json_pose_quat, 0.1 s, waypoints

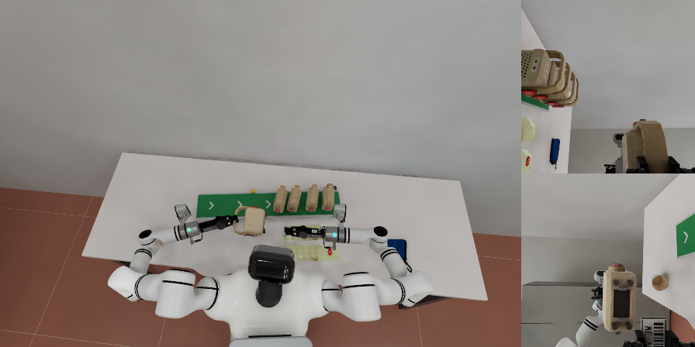R 253 -75 289, 10 99 -14, 2 -14 -99, 25. L 293 127 306, 27 -96 0, 0 0 100, 22. Camera -120 2 1398, 49 2 -87, 1 -100 -2
{"right": {"position": [0.253, -0.075, 0.289], "rotation": [0.655, -0.754, 0.027, -0.044], "gripper": 0.025}, "left": {"position": [0.293, 0.127, 0.306], "rotation": [0.702, 0.699, 0.095, 0.096], "gripper": 0.022}}

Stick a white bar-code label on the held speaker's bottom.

{"right": {"position": [0.246, -0.060, 0.298], "rotation": [0.678, -0.733, 0.029, -0.043], "gripper": 0.018}, "left": {"position": [0.294, 0.127, 0.306], "rotation": [0.701, 0.701, 0.092, 0.097], "gripper": 0.000}}
